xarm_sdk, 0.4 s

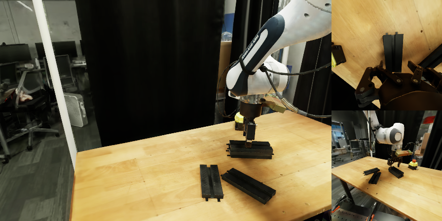R 523 -166 60, 0 1 -100, -67 74 1, 84. Camera 80 483 479, 79 -50 -35, -55 -83 -5
arm.set_servo_cartesian([523.2, -166.3, 60.2, 179.4, 0.4, -137.9])
arm.set_gripper_position(850)

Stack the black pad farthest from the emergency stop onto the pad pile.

arm.set_servo_cartesian([497.8, -66.0, 66.5, 179.6, -0.1, -170.3])
